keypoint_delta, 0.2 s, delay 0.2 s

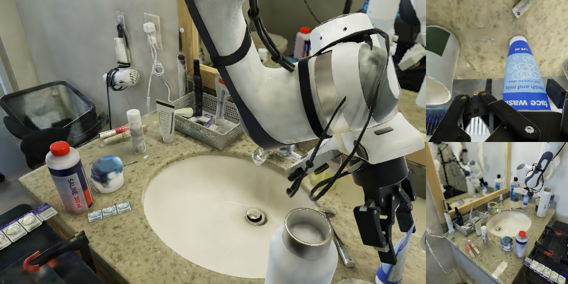R 284 417 329, 35 87 -36, 70 1 71, 76. Camera 523, 0 57 82, 100 0 0

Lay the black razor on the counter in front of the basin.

R484450525499503506496500497
